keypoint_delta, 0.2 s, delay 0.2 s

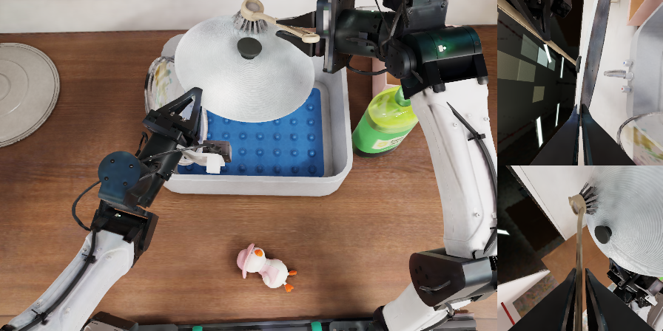R 55 484 401, -84 37 39, 3 76 -65, 14. L -82 582 345, 47 -13 87, 9 99 10, 3. Camera 894, 1 93 36, 100 -1 0

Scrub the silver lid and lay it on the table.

R426487417503515493502493509 L500495497502491498503500498
